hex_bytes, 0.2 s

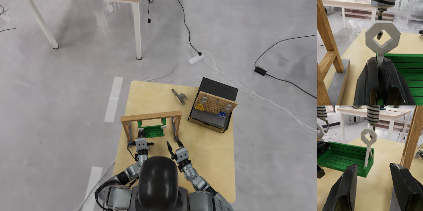R 85 953 247, -45 6 89, 89 0 45, 37. L -66 981 308, -10 10 99, 99 -3 10, 4. Camera 1073, 2 91 42, 100 -2 0

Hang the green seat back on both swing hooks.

8008008008008008008DE8037FA82C800800800FFF
